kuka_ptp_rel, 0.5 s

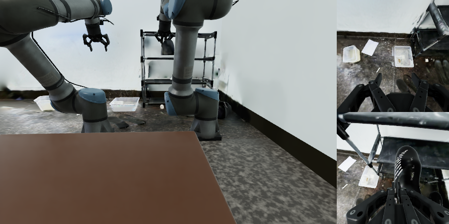R joints 99 -108 99 -113 -89 0, 461 -69 471, 55 8 -83, 15 -99 0, 11. L joints 73 -126 111 -100 -81 -18, 372 341 431, 48 1 -88, 3 -100 0, 88. Camera -869 -54 392, 96 -4 -29, -4 -100 0

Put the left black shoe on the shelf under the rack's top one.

R: PTP_REL {A1 -2.37, A2 9.90, A3 -6.01, A4 -3.86, A5 1.26, A6 -1.99}
R: GRIP(0.2)
